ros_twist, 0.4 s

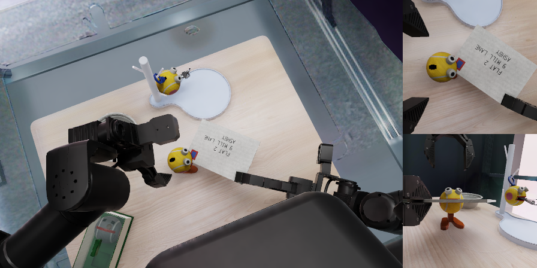R 189 -120 107, 58 79 -22, -5 -23 -97, 4. L 303 41 162, -6 -30 -95, -98 21 -1, 92. Camera 146 8 904, 23 -10 -97, -38 -92 0

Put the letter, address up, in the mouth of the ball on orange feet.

right_twist: {linear: {x: -0.001, y: -0.005, z: -0.023}, angular: {x: 0.00, y: 0.02, z: 0.01}}
right_gripper: {position: 0.044}
left_twist: {linear: {x: 0.000, y: 0.000, z: 0.000}, angular: {x: 0.00, y: 0.00, z: 0.00}}
left_gripper: {position: 0.092}
